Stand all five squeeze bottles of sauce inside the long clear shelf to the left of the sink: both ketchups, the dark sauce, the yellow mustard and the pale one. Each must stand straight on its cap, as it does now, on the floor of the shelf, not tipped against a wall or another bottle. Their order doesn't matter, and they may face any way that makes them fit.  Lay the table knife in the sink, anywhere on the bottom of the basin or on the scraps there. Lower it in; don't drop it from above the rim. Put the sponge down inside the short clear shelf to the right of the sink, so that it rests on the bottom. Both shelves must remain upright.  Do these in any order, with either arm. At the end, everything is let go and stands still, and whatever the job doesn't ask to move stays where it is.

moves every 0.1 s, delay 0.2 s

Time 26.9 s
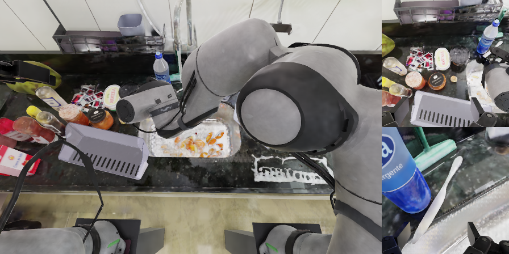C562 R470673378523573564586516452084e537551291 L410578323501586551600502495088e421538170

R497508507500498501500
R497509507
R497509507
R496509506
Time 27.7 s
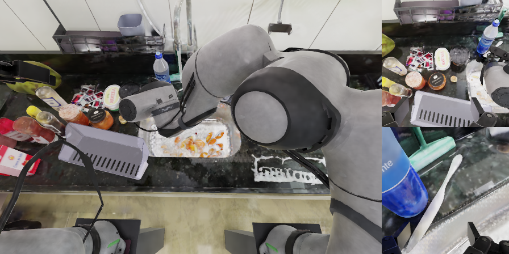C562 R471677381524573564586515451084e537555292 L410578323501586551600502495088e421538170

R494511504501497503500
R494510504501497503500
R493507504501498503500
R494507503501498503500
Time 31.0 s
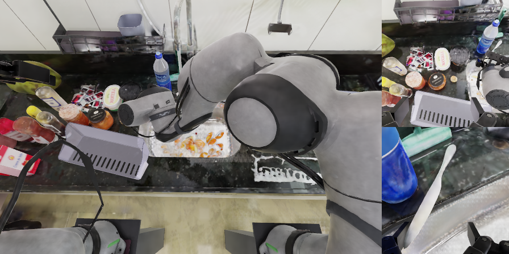C562 R474682376530574560588502453084e535557292 L410578323501586551600502495088e421538170

R505490493
R505495496
R504499499
R503502500
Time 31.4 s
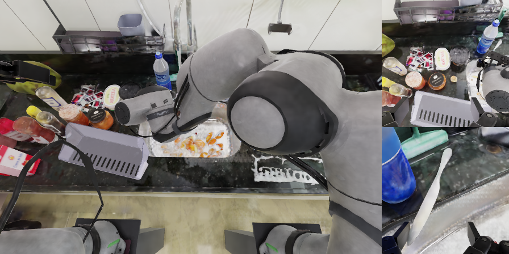C562 R475679374532574559588500452084e535554291 L410578323501586551600502495088e421538170

R501503501
R498503501
R496502501
R496502501
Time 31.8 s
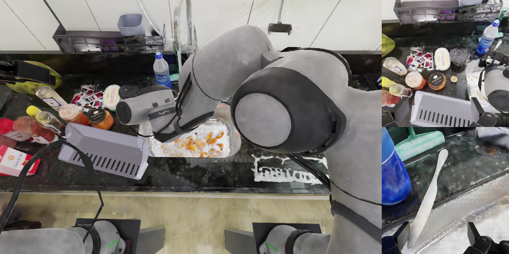C562 R477678374533574558588499452084e536553291 L410578323501586551600502495088e421538170

R496502501
R497502502
R497502502
R497502502
R497502502
R497502502
R498502502
R498502502
R498502502
R499501502
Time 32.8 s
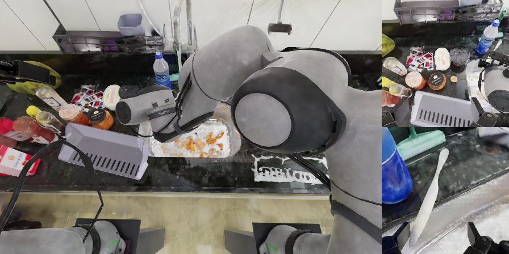C562 R476678374532575558588499452084e536553291 L410578323501586551600502495088e421538170

hold
hold
hold
hold
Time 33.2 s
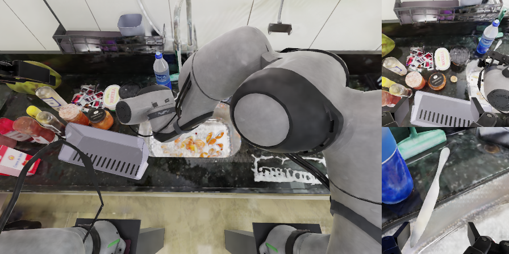C562 R476679374532575558588500452084e536554291 L410578323501586551600502495088e421538170

R500500500501500499460
R500500500501500499460
R500500500501500499460
R501499500501500499460
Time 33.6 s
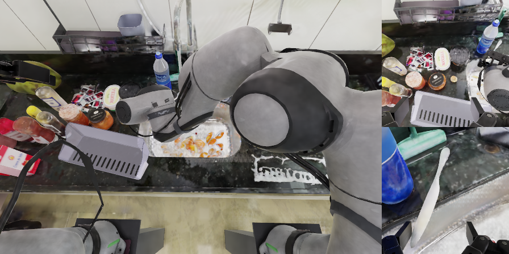C562 R476679374532575558588500452081e536554291 L410578323501586551600502495088e421538170

R502499501501500499460
R502499501501500499460
R502499501501500500460
R501498501501500500470
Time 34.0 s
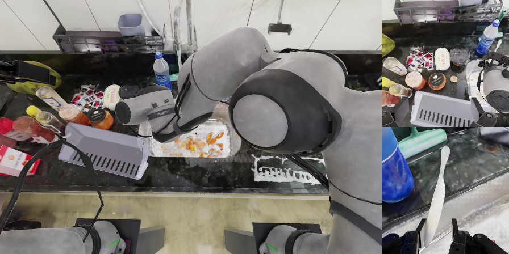C562 R475679374532575558588499452035e536554291 L410578323501586551600502495088e421538170

R501498501501500500480
R500498500501500500482
R500498500501500500482
R500498500500500500482
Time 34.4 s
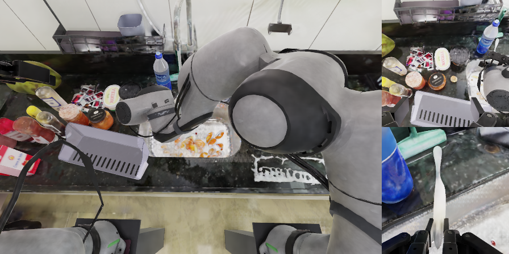C562 R476679374532575558588499452017e535554291 L410578323501586551600502495088e421538170

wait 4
R496487491
R491476481
R484476467
R482480455
R482487447
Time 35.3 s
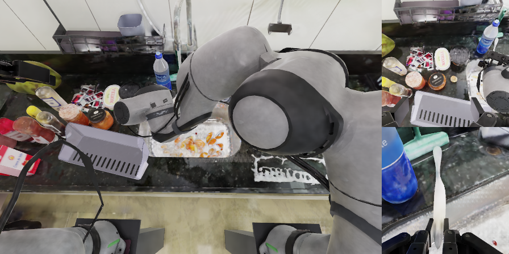C562 R473677374531574559588500453017e535553290 L410578323501586551600502495088e421538170

R490493455
R496495454498504500490
R500496453498506500490
R503496455497506500490
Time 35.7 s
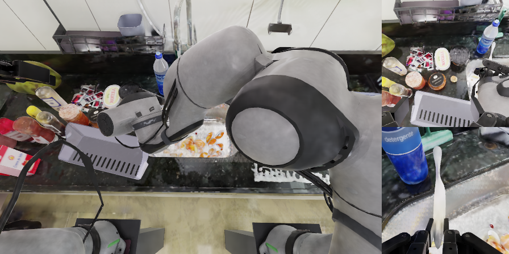C562 R465673362531573560589501454017e532549285 L410578323501586551600502495088e421538170

R514495464496512501490
R526495474495519503490
R540495485493524504490
R549497492493527505490
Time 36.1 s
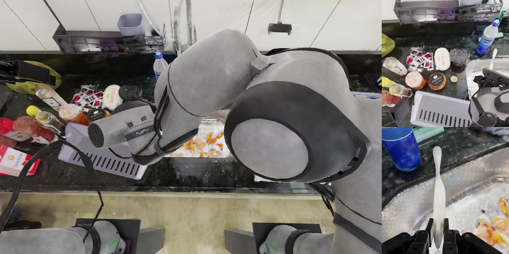C562 R464673353533574558586501450017e530547282 L410578323501586551600502495088e421538170

R552500495492528506490
R552504495492528506490
R548513494493526506490
R545521493494524505490
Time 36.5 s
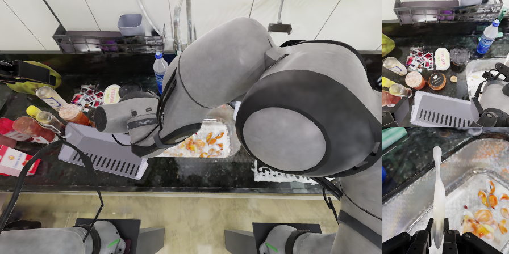C562 R477672352544579543569501428017e534545284 L410578323501586551600502495088e421538170

R534521491495519504490
R525530490495516505490
R517538490496514506490
R513543490496512506490
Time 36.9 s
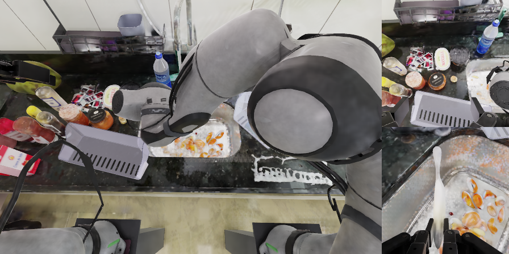C562 R491676353549582530551501414017e538545287 L410578323501586551600502495088e421538170

R511543491496511505490
R507538492496510505490
R503532494496508505490
R500526496496507505490
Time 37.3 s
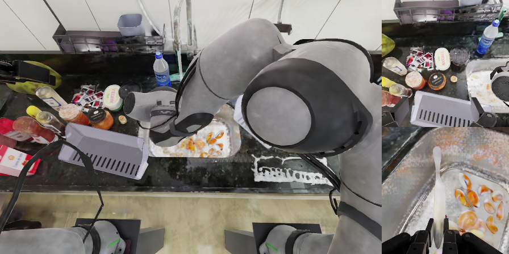C562 R496686352550583524542501409017e539549290 L410578323501586551600502495088e421538170

R498522497496506505490
R498519497497506505490e495509503
R497518497497506505490e494508501
R497516496497505504490
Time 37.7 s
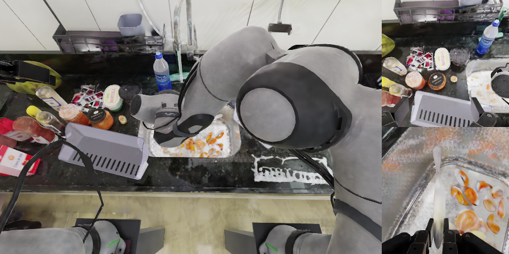C562 R499692352550584521538501407017e538552292 L410578323501586551600502495088e421538170

R496516496497504503490
R495515495497504503490
R494514496498503503490
R494511496498503503490
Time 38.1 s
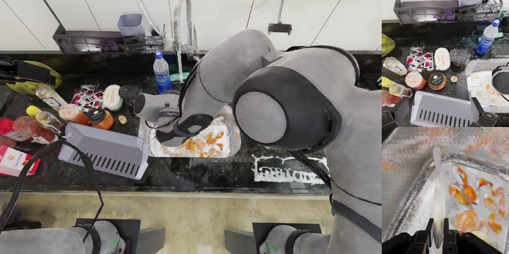C562 R500695352550585519534501406017e538553292 L410578323501586551600502495088e421538170

R494509496498502503490
R493508496498502503490
R493507495498502503490
R493507495498502503490
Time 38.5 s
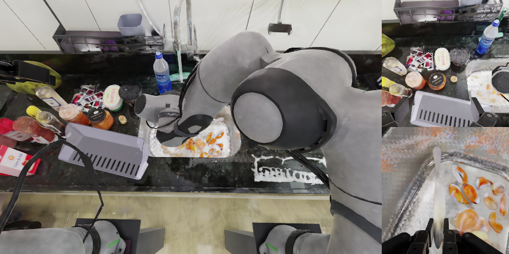C562 R500696352550585518534500406017e537554292 L410578323501586551600502495088e421538170

R495507496498502502490
R497505498
R498503499
hold
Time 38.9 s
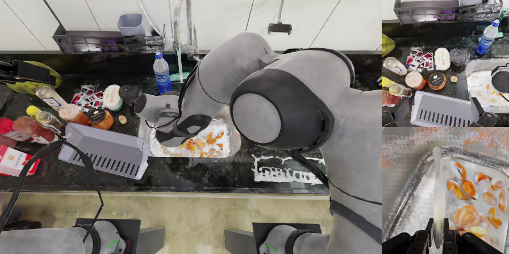C562 R499697351548586516532500405017e537555292 L410578323501586551600502495088e421538170

hold
hold
hold
hold
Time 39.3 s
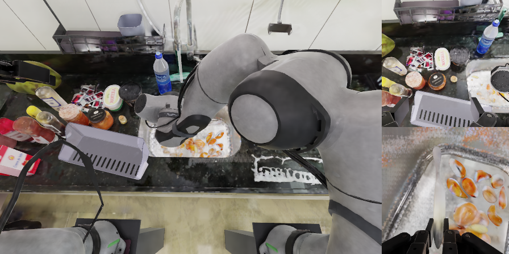C562 R498698351548586515531500405017e537556293 L410578323501586551600502495088e421538170

R501512500
R501522500
R500523500
R499526501
R498524502e488517500
R497521503e487515498
R497516502
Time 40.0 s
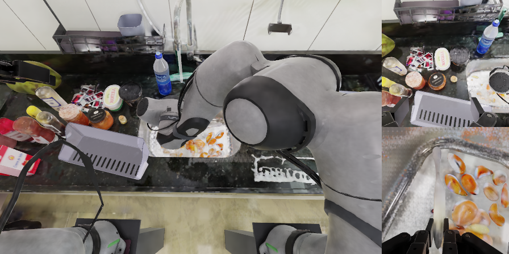C562 R499704350548587514531498405017e536559294 L410578323501586551600502495088e421538170

R496513501
R497511501
R498511501
R499513501
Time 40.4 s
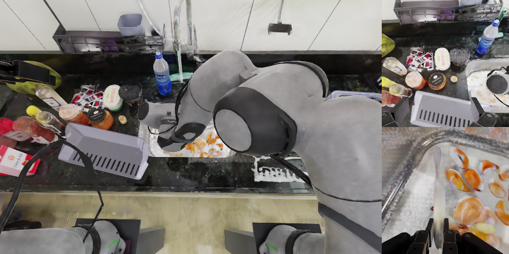C562 R498709350548586515532499405017e532563293 L410578323501586551600502495088e421538170

R499514501e491509497
R500513501e490508496
R500510500
R500507500
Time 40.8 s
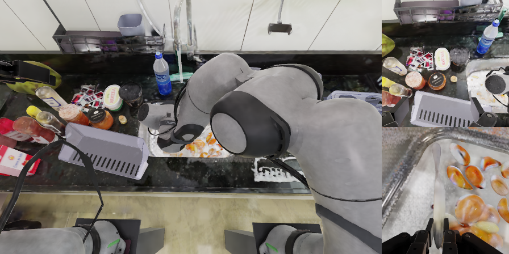C562 R498712350548586515531499405017e531565293 L410578323501586551600502495088e421538170

R500505500
R500504500
R500504500
R500503499
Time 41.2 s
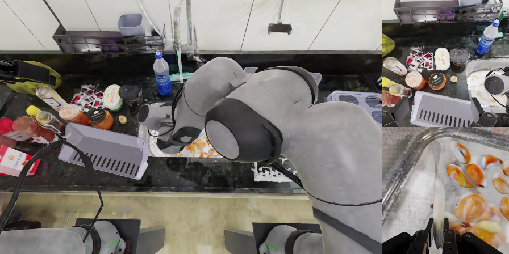C562 R498713350548586516531500405017e529565292 L410578323501586551600502495088e421538170

R501502499
hold
hold
R501501499500500500527 L500500500500500500483
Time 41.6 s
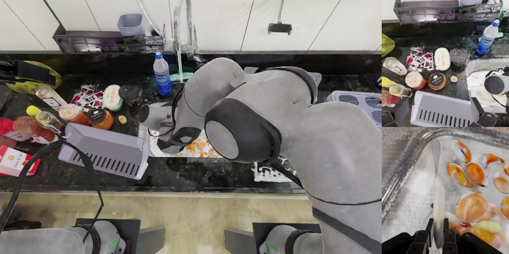C562 R497713351548586516532500405017e529566292 L410578323501586551600502495088e421538170

R501501499500500500527 L500500500500500500483
R501501499500500500526 L500500500500500500485
R501501499500500500518
R500500498500500500508
